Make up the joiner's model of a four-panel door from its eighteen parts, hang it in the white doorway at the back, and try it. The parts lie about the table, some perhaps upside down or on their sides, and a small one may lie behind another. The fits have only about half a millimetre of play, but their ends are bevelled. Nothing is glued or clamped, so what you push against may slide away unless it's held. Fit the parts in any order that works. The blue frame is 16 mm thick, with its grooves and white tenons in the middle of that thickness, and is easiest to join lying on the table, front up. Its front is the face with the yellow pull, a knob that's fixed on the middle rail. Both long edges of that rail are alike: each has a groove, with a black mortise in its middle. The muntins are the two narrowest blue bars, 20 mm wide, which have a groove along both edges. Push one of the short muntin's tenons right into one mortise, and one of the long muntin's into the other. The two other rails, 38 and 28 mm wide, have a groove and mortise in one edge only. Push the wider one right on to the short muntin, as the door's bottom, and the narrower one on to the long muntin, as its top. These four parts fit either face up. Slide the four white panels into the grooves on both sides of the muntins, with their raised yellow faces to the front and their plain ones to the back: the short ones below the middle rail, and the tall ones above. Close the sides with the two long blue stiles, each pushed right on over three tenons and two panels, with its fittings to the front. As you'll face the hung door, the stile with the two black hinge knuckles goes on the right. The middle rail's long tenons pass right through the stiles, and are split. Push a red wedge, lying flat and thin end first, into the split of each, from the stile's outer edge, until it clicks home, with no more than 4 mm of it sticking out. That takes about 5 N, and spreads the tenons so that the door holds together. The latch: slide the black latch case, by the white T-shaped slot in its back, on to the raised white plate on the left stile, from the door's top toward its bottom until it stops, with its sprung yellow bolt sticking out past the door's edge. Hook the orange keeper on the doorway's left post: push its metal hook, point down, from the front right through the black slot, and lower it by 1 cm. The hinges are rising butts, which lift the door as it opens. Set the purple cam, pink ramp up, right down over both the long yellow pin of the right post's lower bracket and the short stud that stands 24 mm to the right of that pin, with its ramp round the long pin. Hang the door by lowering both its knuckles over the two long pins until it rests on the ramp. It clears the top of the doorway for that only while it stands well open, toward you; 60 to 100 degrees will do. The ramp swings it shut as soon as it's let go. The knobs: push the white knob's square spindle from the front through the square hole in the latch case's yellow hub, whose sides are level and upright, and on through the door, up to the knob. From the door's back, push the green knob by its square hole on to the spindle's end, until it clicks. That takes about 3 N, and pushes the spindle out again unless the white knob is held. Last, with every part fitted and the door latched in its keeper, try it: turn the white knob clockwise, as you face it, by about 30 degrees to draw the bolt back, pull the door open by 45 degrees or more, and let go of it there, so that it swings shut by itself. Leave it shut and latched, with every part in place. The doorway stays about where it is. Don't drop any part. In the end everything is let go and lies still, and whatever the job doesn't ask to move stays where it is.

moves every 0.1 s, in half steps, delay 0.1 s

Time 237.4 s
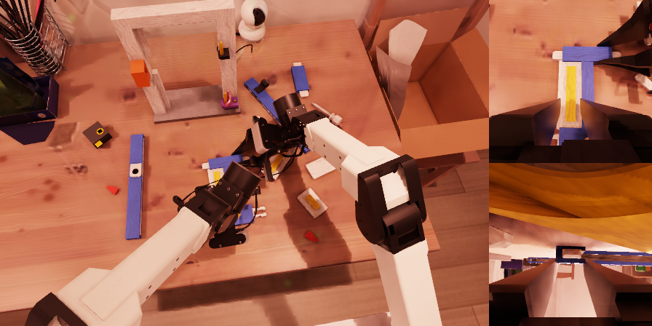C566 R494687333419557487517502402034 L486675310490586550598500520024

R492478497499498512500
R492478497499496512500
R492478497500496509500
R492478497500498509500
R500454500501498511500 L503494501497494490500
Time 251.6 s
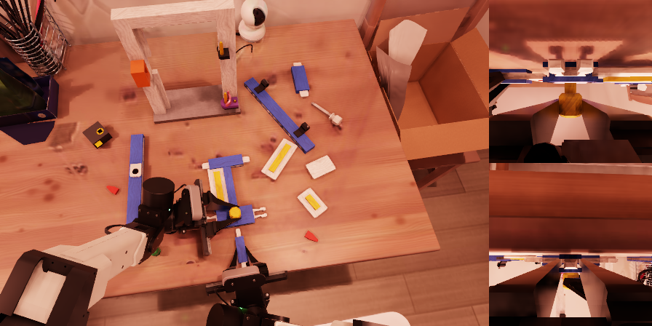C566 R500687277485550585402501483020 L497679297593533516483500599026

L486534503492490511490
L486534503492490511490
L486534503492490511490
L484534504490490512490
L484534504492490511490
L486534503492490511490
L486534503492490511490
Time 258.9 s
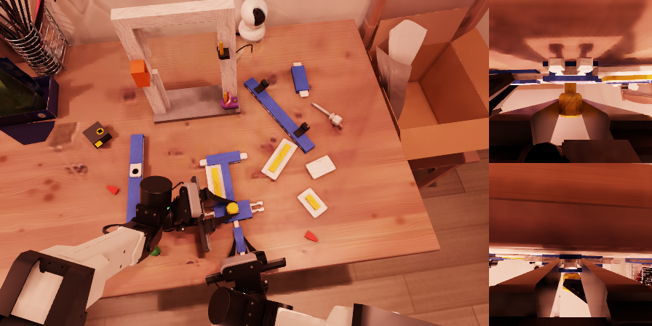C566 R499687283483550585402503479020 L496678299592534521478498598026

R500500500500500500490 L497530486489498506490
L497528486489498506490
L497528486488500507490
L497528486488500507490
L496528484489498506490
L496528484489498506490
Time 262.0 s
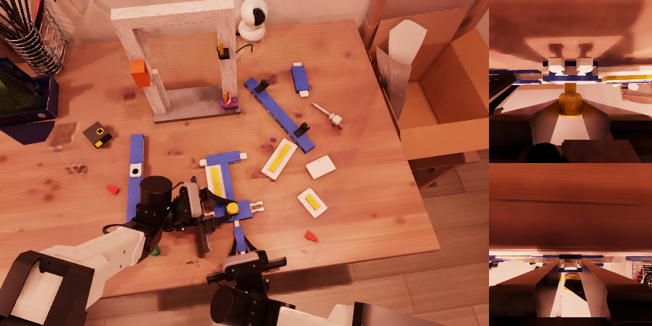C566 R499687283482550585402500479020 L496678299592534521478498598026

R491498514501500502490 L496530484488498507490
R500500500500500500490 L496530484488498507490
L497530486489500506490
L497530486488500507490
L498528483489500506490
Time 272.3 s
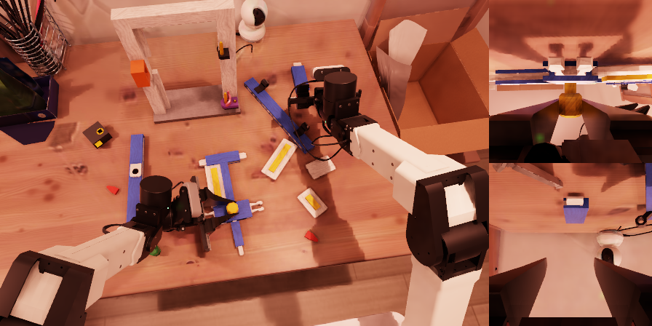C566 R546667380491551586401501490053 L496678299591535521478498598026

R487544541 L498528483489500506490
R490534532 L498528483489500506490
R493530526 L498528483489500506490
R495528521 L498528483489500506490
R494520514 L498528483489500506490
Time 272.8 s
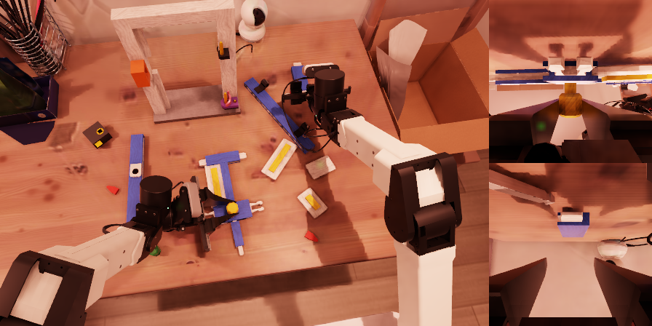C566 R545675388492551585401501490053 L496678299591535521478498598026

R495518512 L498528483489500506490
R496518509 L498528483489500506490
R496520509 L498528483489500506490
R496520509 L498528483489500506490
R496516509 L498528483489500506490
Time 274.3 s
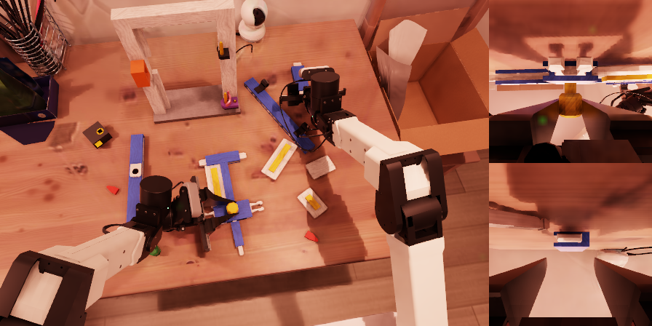C566 R544681391490551585401500489053 L496678299591535521478498598026

L498528483489500506490
L498528483489500506490
L498528483489500506490
R500510500 L498528483489500506490
R499518503501498502500 L498528483489500506490
R501516502 L498528483489500506490
R501516502 L498528483489500506490
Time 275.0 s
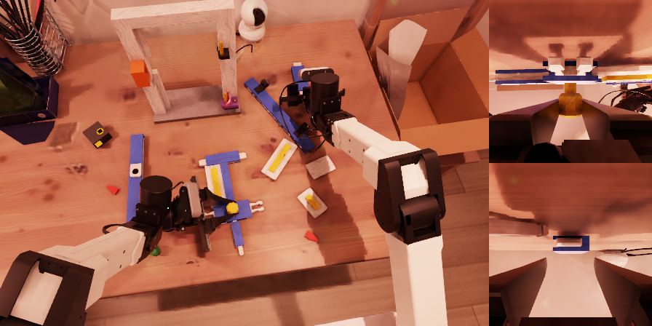C566 R544683391490551585401500488053 L496678299591535521478498598026

R499514503 L498528483489500506490
R499514503 L498528483489500506490
R497512504 L498528483489500506490
R498510505 L498528483489500506490
R500510504 L498528483489500506490
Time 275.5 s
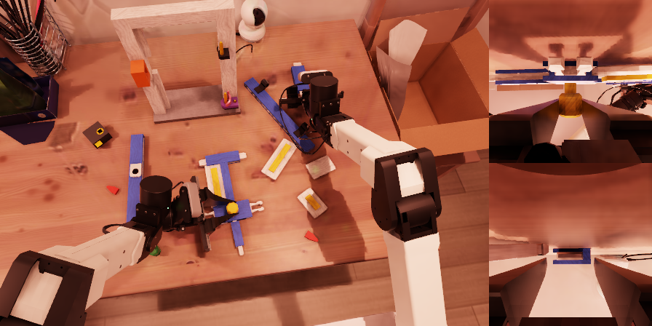C566 R544686392489551585401499488053 L496678299591535521478498598026

R499508503 L498528483489500506490
R499506503 L498528483489500506490
R499504503500500500460 L498528483489500506490
R501502502500500500460 L498528483489500506490
R500500500500500500460 L498528483489500506490
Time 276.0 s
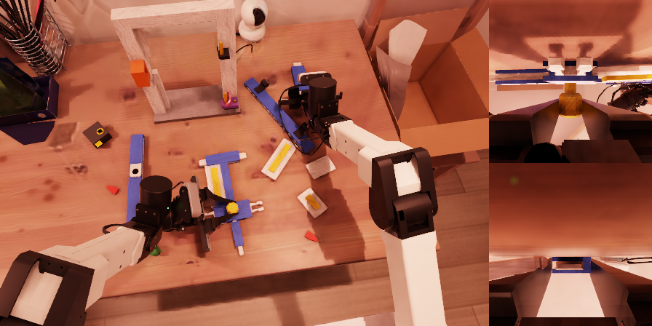C566 R543688393489551585401499488039 L496678299591535521478498598026

R500500500500502500463 L498528483489500506490
R500500500500502500463 L498528483489500506490
R500500500500500500463 L498528483489500506490
L498528483489500506490
L498528483489500506490
L498528483489500506490
L498528483489500506490
L498528483489500506490
L498528483489500506490
L498528483489500506490
L498528483489500506490
R499472498 L497528486489498506490
R501444497 L498528488489498506490
R498424483 L498528488489498506490
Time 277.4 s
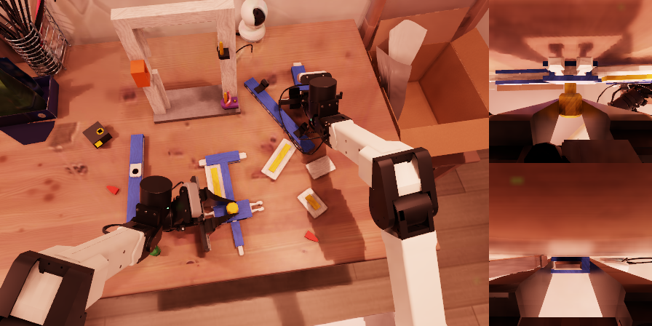C566 R544687392489552585401500488038 L496678299591535521478497598026

R494414471502496499490 L498528488489498506490
R491428466 L497528486489498506490
R489448454496490497490 L497528486489498506490
R489458440495486496490 L498528488489498506490
R485456433495482496490 L498528488489498506490
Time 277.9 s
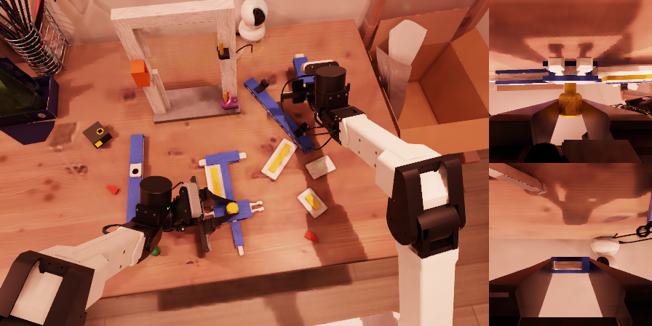C566 R542671385487553584401500484038 L496678299591534521478497598026

R487464455498486496490 L498528488489498506490
R486470453498486496490 L498528488489498506490
R490474438498486496490 L498528488489498506490
R489466427498484496490 L498528488489498506490
R488468452501488497490 L498528488489498506490
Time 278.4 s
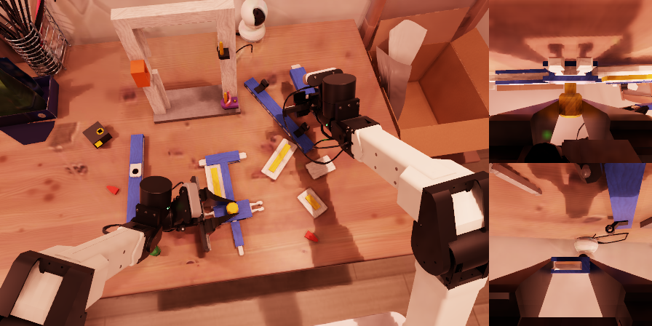C566 R540665371479556580404502473038 L496678299591534521478497598026

R492474450501488497490 L498528488489498506490
R494482433498486496490 L498528488489498506490
R491474423498482496490 L498528488489498506490
R491476448499486498490 L498528488489498506490
R492486446499486498490 L498528488489498506490
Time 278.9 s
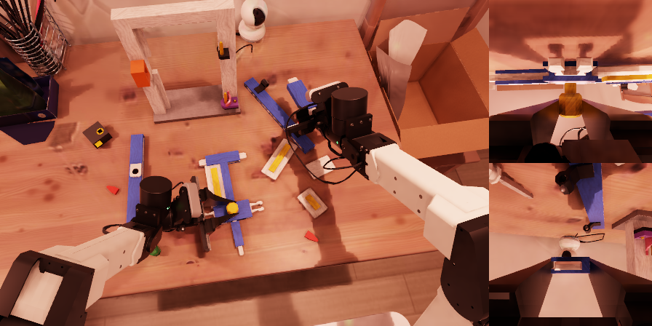C566 R538659357472558577407503463038 L496678299591534521478497598026

R495492430498484496490 L497528486489498506490
R492488421498480496490 L498528488489498506490
R493486447499484498490 L498528488488498507490
R487496446497478495490 L498528488488498507490
R484502431496472493490 L497528486489498506490
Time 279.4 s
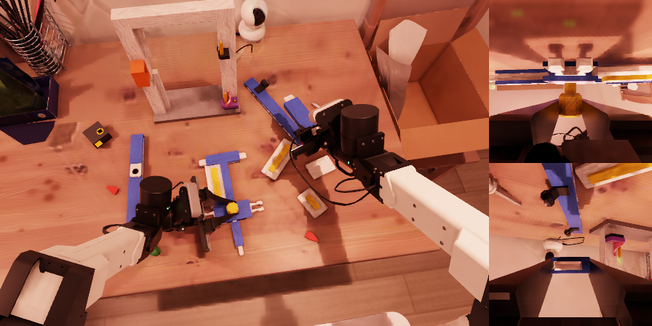C566 R537658343464560571412504453038 L496678299592534521478498598026

R483502434495472494490 L497528486489498506490
R482500435495470496490 L498528488489498506490
R482504428495466494490 L498528488488498507490
R483502437497470495490 L497528486488498507490
R483502434498470496490 L497528486489498506490
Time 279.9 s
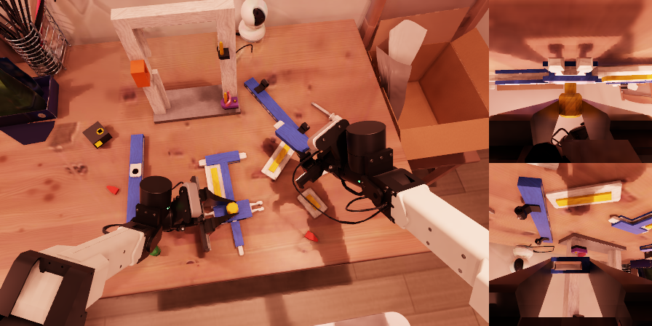C566 R534660329453565559425505434038 L496678300592534521478498598026

R484502427496466497490 L497528486489498506490
R484500431497468499490 L497528486489498506490
R485502429497468499490 L498528488489498506490
R486502422498466501490 L498528488488498507490
R487500428496470502490 L498528488488498507490
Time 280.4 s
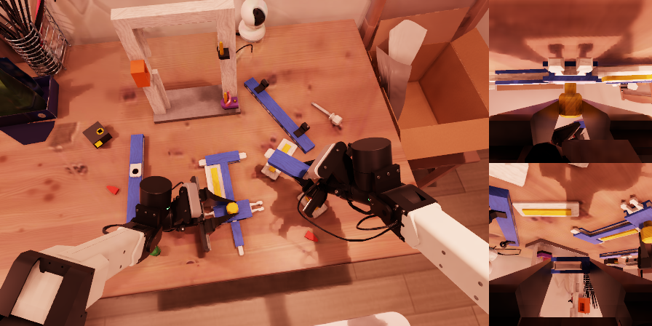C566 R531661314442568545442504419038 L496678299592534521478497598026

R488500425497468504490 L497528486489498506490
R487500419498466505490 L497528486489498506490
R488498421498468505490 L497528486489498506490
R489496420498468505490 L498528488488498507490
R490496417499468507490 L498528488488498507490
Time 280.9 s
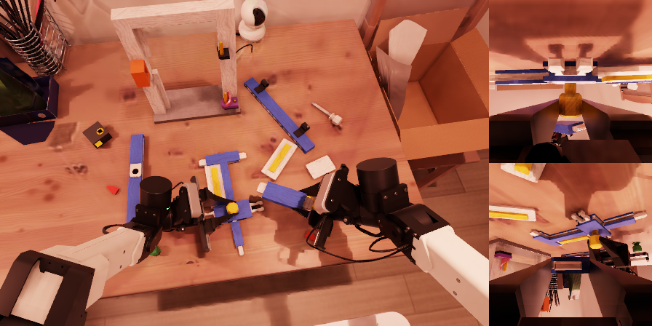C566 R528662297432567529462501408038 L496678299592534521478497598026

R491498419500468509490 L497528486489498506490
R491498419499468512490 L497528486489498506490
R489498415499466512490 L498528488489498506490
R489496422499468512490 L497528486488498507490
R470514443500470513490 L497528486488498507490
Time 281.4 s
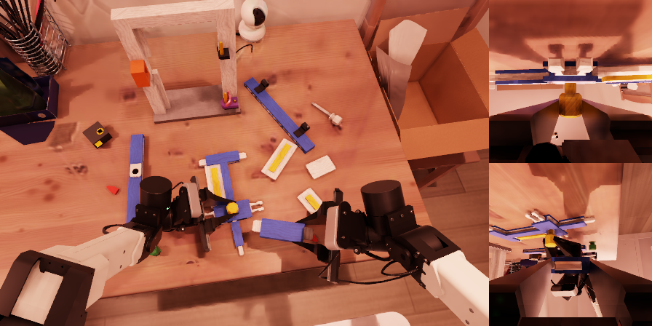C566 R526662280423563512484499401038 L496678299592534522478497598026

R452532460500468513490 L497528486488498507490
R449532472500472513490 L497528486488498507490
R450532474501474515490 L497530486488498507490
R448538473501474515490 L497530486488498507490
R446542470500474513490 L497528486489498506490
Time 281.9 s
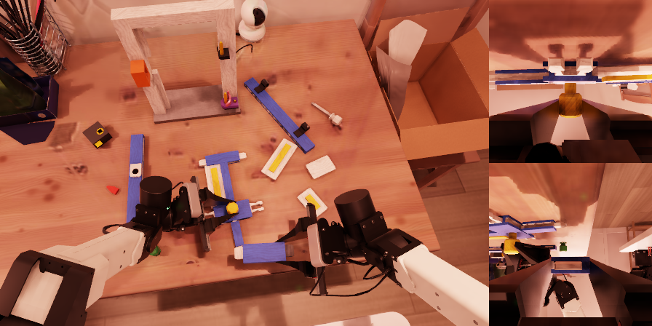C566 R516671273418557494505497400038 L496678300592534521478498598026

R465520480501482511490 L497528486489498506490
R473522478501486511490 L498528488489498506490
R475532475500486509490 L498528488488498507490
R476536472497486508490 L497528486488498507490
R485516481499490507490 L497528486489498506490
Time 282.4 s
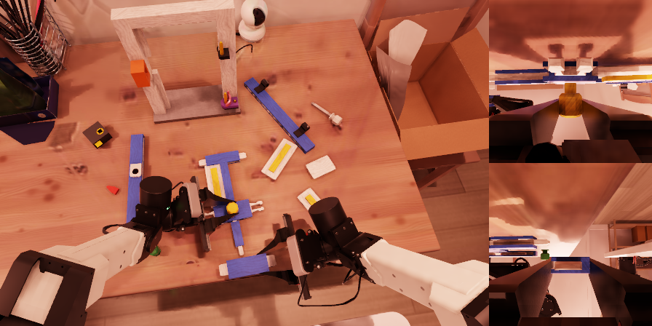C566 R508681268417553483518498402038 L496678300592534522478498598026

R493514488499494507490 L497528486489498506490
R498518492498496505490 L497528486489500506490
R500520491 L498528488488498507490
R501514493 L497528486488498507490
R501510493 L497528486490498507490
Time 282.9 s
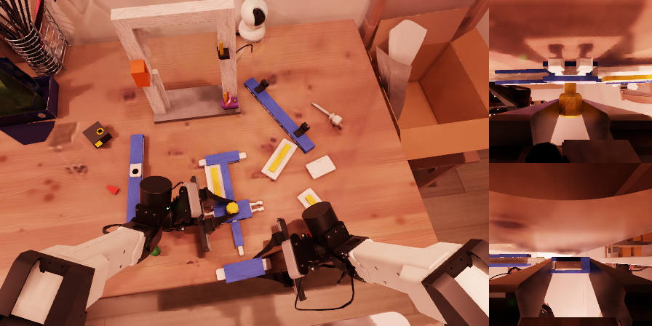C566 R507687267416552482521498402038 L496678300592534521478498598026

R501502497 L497528486490498507490
R501500502 L497530486488498507490
R501502506 L497530486488498507490
R500502509 L497530486488500507490
R502502504 L497528486489498506490
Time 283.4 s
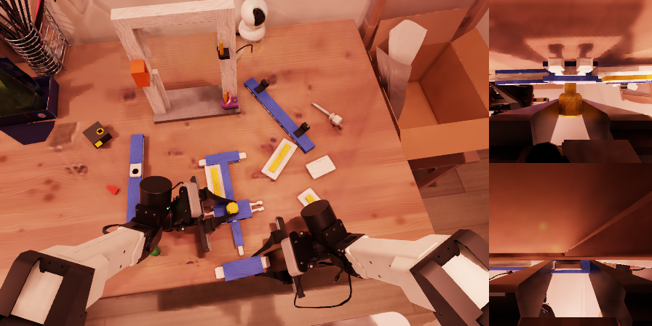C566 R506688269415550481522499402038 L496678300592534521478498598026

R504502498 L497528486490498507490
R506502495 L497528486490498507490
R505502497 L497528486489500506490
R505502497 L497530486488500507490
R504502495 L497528486489500506490
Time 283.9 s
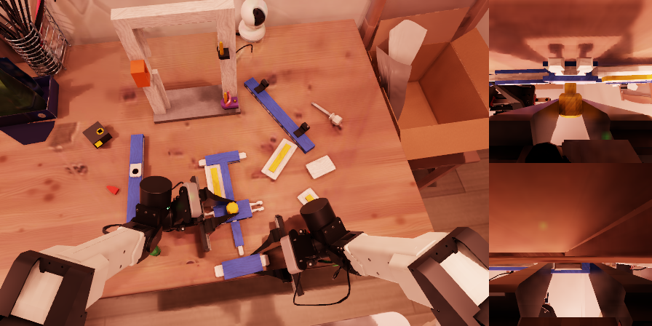C566 R506688269415550480522499402038 L496678300591534521478498598026

R504502495 L497528486490498507490
R504502495 L497528486490498507490
R503500496 L497528486489498506490
L497530486489498506490
L497528486489498506490
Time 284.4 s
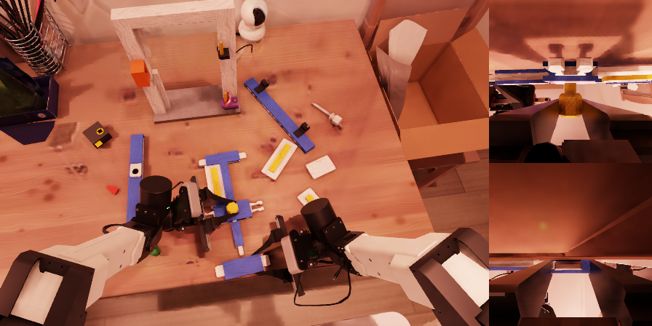C566 R506688269416550481522499402038 L496678300592534521478498598026

L497528486489498506490
L497528486488498507490
R501500502 L497528486488498507490
R502500504 L497528486488498507490
R503500505 L497530486488498507490
R503498505 L497530486488498507490
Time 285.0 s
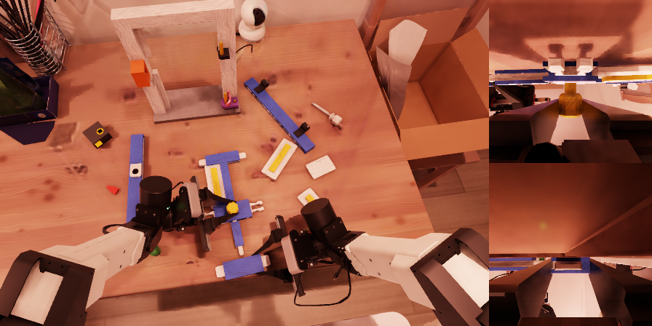C566 R506688269416550480522498402038 L496678300592534521478497598026

R500498504 L497528486489498506490
L497528486489498506490
R500500509 L497528486488498507490
R498500513502500499490 L497528486488498507490
R497500515 L497528486488498507490
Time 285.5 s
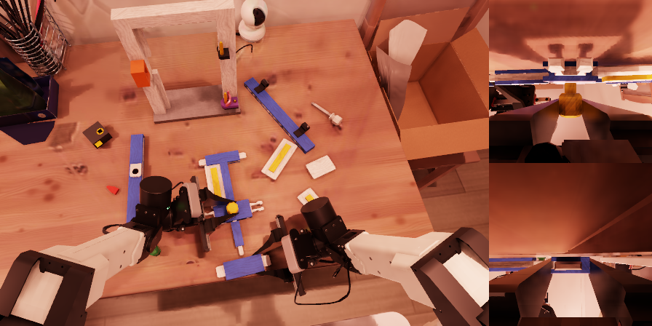C566 R507688269416550479522497403038 L496678300592534521478497598026

R498500517 L497530486488498507490
R498500517 L497530486488498507490
R498500517 L497528486488498507490
R496500518 L497528486489498506490
R496500518 L497530486488498507490
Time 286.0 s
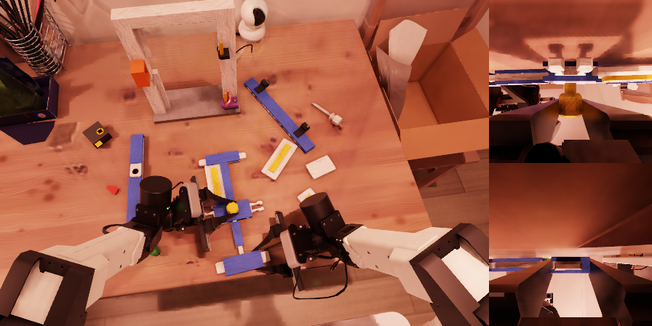C566 R506688271416551479523497403038 L496678300592534521478497598026

R495500521 L497528486488498507490
R495500521 L497528486488498507490
R495500521 L497528486488498507490
R496500518 L497530486489498506490
R498500513 L497530486488498507490
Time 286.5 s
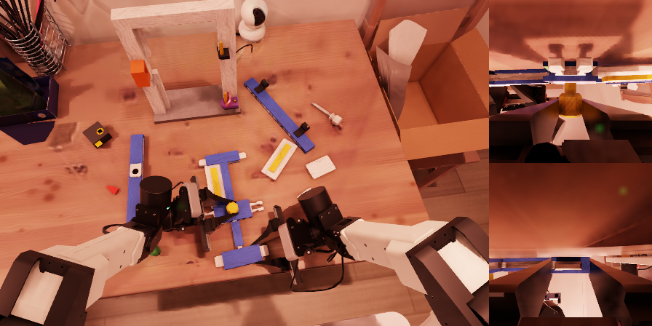C566 R506688275416551479522497403038 L496678300591534521478497598026

R498500510 L497528486489498506490
R497500508 L497528486488498507490
R497500508 L497528486488498507490
R499500507 L497528486488498507490
R499500507 L497528486488498507490
R498500505 L497530486488498507490
R498500505 L497530486488498507490
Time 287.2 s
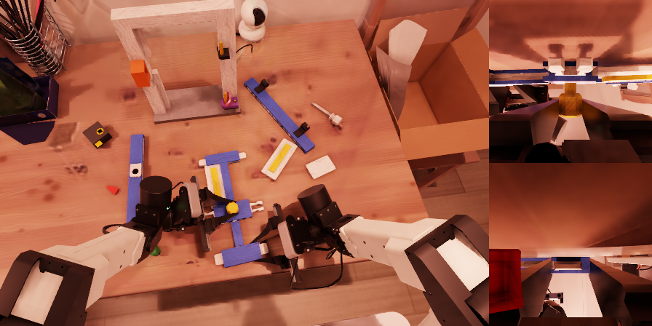C566 R505688276416551479522497403038 L496678300591534521478497598026

L497528486489498506490
L497528486489498506490
L497528486489498506490
L497528486488500507490
L497528486488498507490
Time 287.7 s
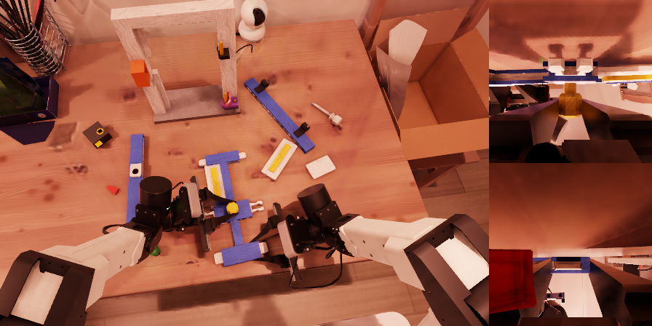C566 R505688276416551480522498403038 L496678300591534522478497598026

L497528486489498506490
L497528486489498506490
L497528486489498506490
L497528486489498506490
R502500499502502499514 L497528486488498507490
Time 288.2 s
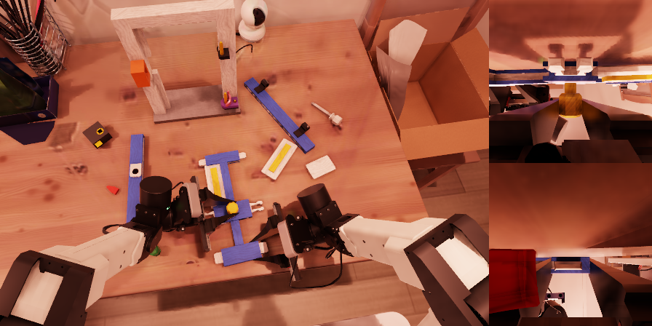C566 R505688276416551480522498403038 L496678300591534522478497598026

R502500499502502499508 L497528486488498507490
R500500500500502500506 L497528486488498507490
L497528486488500507490
R500498496 L497530486488500507490
R500498496 L497528486489498506490
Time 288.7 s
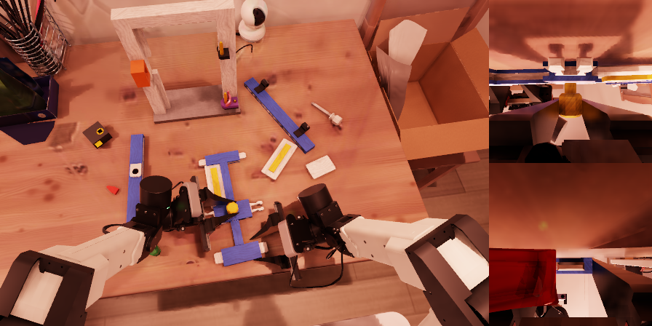C566 R506688277416552482521499402045 L496678300591534521478498598026

R507472496 L497528486489498506490
R515448499 L497528486489498506490
R517444516489506497500 L497528486489498506490
R515456528477514492500 L497528486489498506490
R511474533468520487500 L497528486489498506490
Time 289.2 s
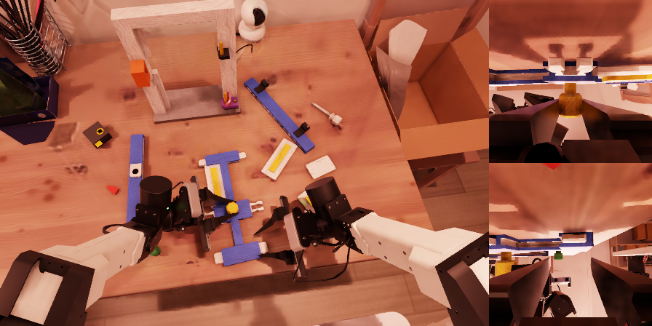C566 R508680280416552483517495402045 L496678300591534522478497598026

R507488535467524484500 L497528486489498506490
R506496537467526484500 L497528486488498507490
R509500538467526484500 L497528486488498507490
R509498538467526485514 L497528486488498507490
R510496536467526485514 L497528486488498507490
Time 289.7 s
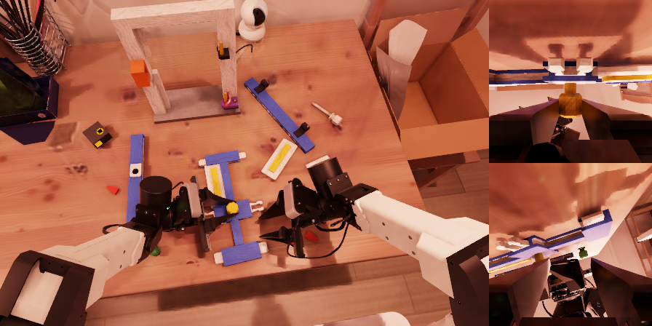C566 R510677288420558485496470405048 L496678300591534522478497598026

R510496536467528485509 L497530486488498507490
R510496536467528484500 L497530486488498507490
R511496535467528485500 L497528486488498507490
R513496534467528485500 L497528486489498506490
R515496533467528485500 L497530486488498507490
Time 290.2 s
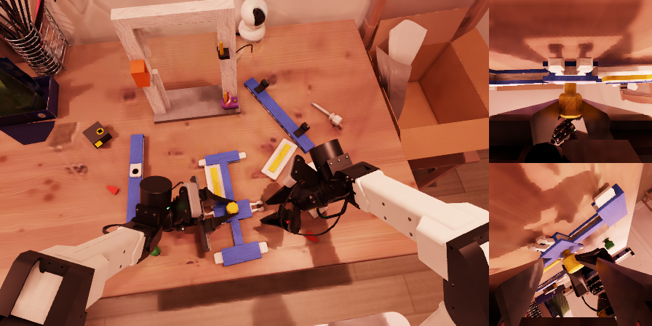C566 R513676297423563487472449418059 L496678300591534522478497598026

R514496531467528485500 L497528486488498507490
R516496530467528485500 L497528486488498507490
R516496530470528486500 L497528486489498506490
R518494529470530486500 L497530486488500507490
R518494529470530486500 L497528486488498507490
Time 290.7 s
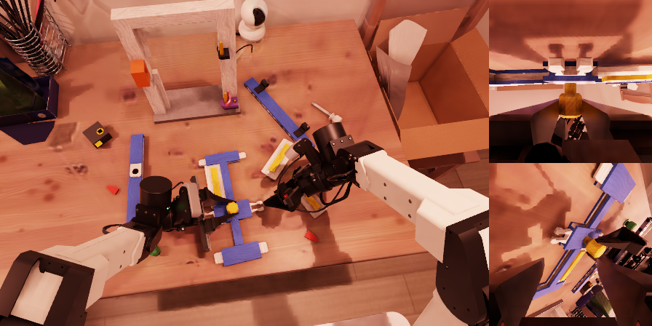C566 R516674304428568488450436441059 L496678300591534522478497598026

R519494528469530485500 L497528486489498506490
R520496526469530485500 L497528486489498506490
R522498525470530486500 L497528486489498506490
R522498525470530486500 L497528486489498506490
R522502525470530486500 L497528486489498506490
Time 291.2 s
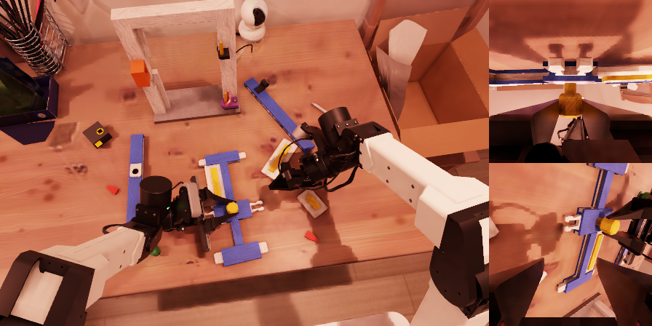C566 R521673310432573488432432471059 L496678300591534522478497598026

R521504523470530486500 L497528486488498507490
R523508522470532486500 L497528486488498507490
R525508521472532485500 L497528486488498507490
R525508521472532485500 L497528486488498507490
R526508520471532484500 L497530486488498507490
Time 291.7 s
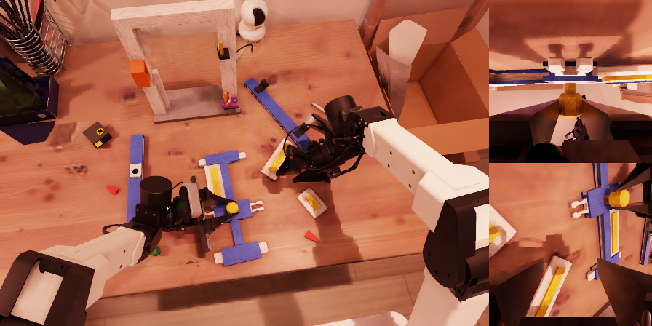C566 R526673316437577488422437504059 L496678300591534522478497598026

R526508520471532484500 L497530486488500507490
R527510517472532485500 L497528486488498507490
R529510516472532485500 L497528486489498506490
R529510516472532485500 L497530486489498506490
R528510515472532485500 L497528486489498506490
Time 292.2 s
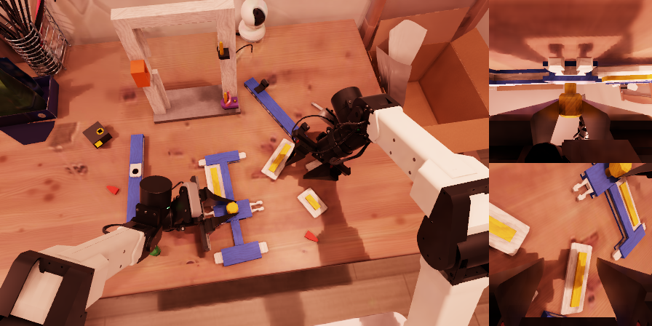C566 R532674320442580486422450537059 L496678300591534521478498598026

R530510514471532484500 L497528486489498506490
R532508513473532483500 L497528486489498506490
R532508510473532483500 L497528486488498507490
R531510508473532483500 L497528486488498507490
R531510508473534483500 L497528486488498507490
